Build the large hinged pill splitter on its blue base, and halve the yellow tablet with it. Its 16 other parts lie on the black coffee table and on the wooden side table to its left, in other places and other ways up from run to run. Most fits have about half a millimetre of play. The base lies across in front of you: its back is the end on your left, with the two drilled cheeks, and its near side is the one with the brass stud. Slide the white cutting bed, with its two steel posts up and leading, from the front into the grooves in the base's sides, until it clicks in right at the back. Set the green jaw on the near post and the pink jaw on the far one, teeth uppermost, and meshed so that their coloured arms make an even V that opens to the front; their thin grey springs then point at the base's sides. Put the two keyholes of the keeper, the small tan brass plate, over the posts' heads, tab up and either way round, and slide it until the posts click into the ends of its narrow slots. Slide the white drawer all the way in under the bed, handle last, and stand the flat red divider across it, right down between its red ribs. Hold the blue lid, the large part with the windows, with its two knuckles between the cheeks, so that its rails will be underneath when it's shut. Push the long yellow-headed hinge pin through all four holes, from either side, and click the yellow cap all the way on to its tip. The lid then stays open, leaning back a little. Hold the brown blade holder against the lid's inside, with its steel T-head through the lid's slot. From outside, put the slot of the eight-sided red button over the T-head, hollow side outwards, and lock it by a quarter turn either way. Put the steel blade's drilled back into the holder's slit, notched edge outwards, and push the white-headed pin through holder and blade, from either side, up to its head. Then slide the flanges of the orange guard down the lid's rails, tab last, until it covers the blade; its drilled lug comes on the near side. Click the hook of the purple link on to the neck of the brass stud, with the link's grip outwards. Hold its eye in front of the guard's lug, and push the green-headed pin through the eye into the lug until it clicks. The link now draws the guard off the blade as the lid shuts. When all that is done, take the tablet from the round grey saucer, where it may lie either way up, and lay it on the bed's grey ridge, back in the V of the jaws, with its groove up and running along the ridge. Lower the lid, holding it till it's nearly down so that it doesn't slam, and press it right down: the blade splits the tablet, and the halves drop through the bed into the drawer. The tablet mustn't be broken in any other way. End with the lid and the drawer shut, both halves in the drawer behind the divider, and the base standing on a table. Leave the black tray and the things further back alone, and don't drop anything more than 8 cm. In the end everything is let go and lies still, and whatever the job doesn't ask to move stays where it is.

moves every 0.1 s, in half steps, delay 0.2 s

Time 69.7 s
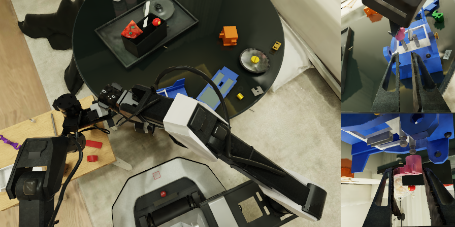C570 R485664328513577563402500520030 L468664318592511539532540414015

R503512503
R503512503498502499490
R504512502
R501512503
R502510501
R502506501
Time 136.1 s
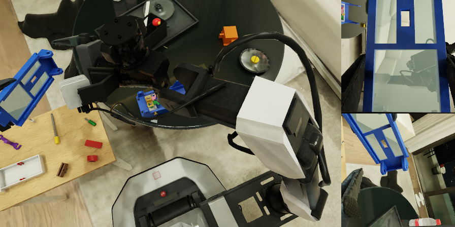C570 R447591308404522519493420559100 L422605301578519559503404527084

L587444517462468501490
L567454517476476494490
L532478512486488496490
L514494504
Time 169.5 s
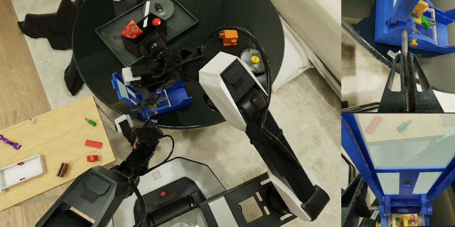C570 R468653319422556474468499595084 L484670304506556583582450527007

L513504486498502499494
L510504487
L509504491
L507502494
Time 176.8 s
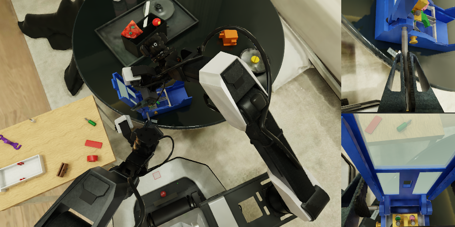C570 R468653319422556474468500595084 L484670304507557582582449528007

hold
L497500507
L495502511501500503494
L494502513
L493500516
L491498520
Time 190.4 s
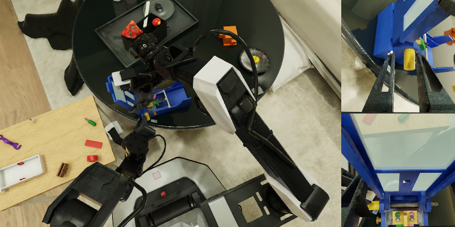C570 R466654318431568476468500595084 L478669307505539592566430526025

R496502500 L526490476498510499500
R496502500 L526490476499510497500
R496502500 L527492479499510497500
R496502500 L529498484498510499500
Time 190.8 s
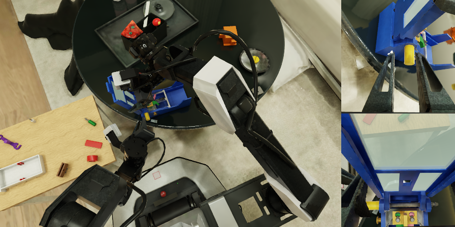C570 R466654318431568476468500595084 L478668304505539592566430526025

L529498489500510500500
L529498489500510500500
L529500489499510497500
L529502489499510497500
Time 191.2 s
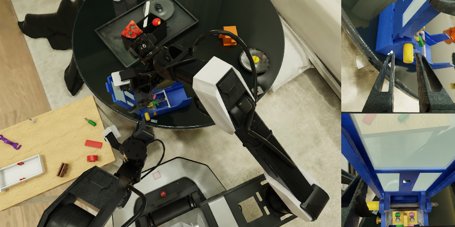C570 R465654318431568477468500595084 L478667303505539592566430526025

L520500494500508500500
L511500496
L505500498
L505500498
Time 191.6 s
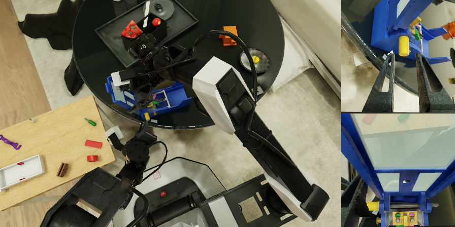C570 R465654318431568477468500595084 L481667302508539592567429524025

hold
hold
hold
R504502506500500500518
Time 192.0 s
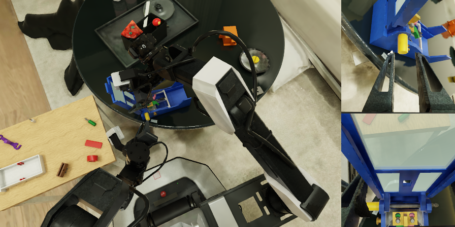C570 R465654318431568477468500595084 L481667302509539592567429524025

R507504510500502500518
R511506514502502496512
R516508514
R513506515
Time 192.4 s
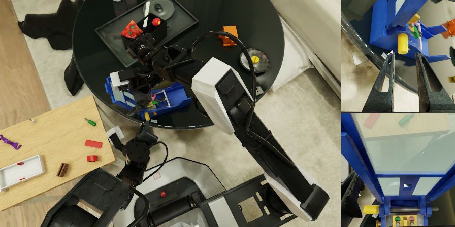C570 R464654317430567476467500594099 L481667302509539592567429524025

R512508512
R512508512
R512510512
R512510512
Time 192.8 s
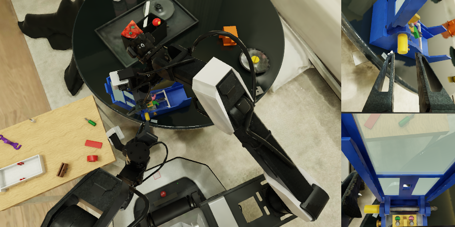C570 R464653317430567476467499594100 L481667302509539592567429524025

R511508509
R508506508
R505504504
hold
hold
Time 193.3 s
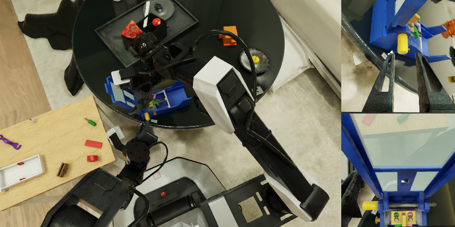C570 R465654318431568476467500595100 L481667302509539592567429524025

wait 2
R497494497
R497492492501500503500
R513480499
R532468506
R537452514
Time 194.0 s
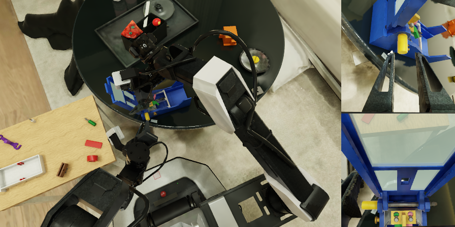C570 R466655318431568477467499595100 L481667302509539592567429524025

R536450518
R519468511
R505484502
R499494497
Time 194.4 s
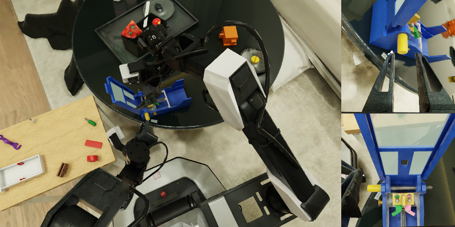C570 R472648321431568477468499595100 L481667302509539592567429524025

R497496497
R497498497
R499498497
hold
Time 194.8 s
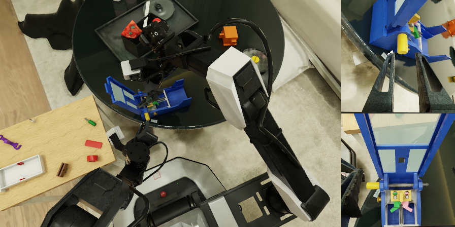C570 R473646322430568478468499595100 L481667302509539592567429524025

hold
hold
hold
R522510520500510496460 L471484500497498507500
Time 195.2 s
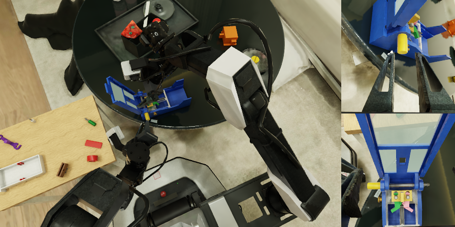C570 R473647321430568477468499595100 L481667302509539592567429524025

R544520539500520491460 L444470499492498512500
R584530563498532486460 L402448494490494517500
R611532580497542481468 L375438486487492525500
R630534577497546481481 L362440471483492528500
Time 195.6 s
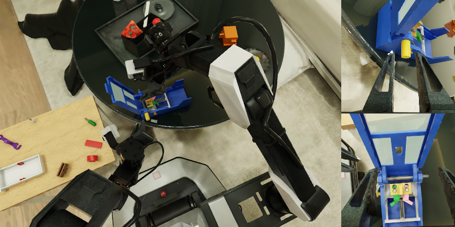C570 R478650325431571482475501597060 L475664301507543590572435526025

R632532567499544482493 L360442464483492528500
R639532551497544481500 L359456453480492526500
R642530541497546483500 L360462446478494525500
R646530525495546482500 L359472438474494524500
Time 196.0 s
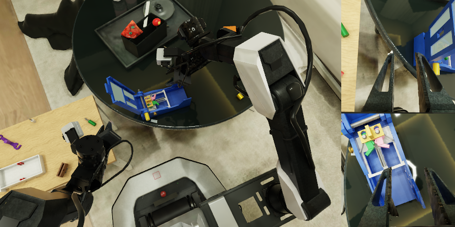C570 R502657339439579500506504600035 L450653295495554584582455534025

R647530513495546482500 L361478434473494521500
R648528498495546482500 L362484432472494518500
R648528487495546482500 L362488432472494518500
R646524473494546484500 L361496429469496515500
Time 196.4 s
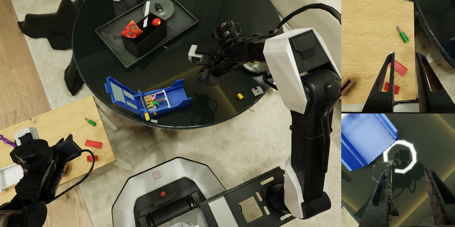C570 R530664344452586515537504593035 L423649283484567573588477541025

R642524460494548484500 L362498432468496512500
R635524448494546484500 L383506448475496507500
R626524442494544484500 L409510468484496502500
R573530463496526489500 L452508485491496500500
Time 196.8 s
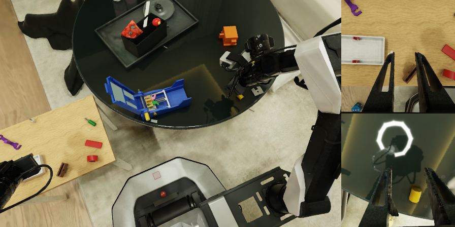C570 R558670338469592524565502576035 L398648270476579557590496543025

R522534486497510497500 L481510494
R496522498 L496506498
R498516495 L498504499
R501506498 L498504499
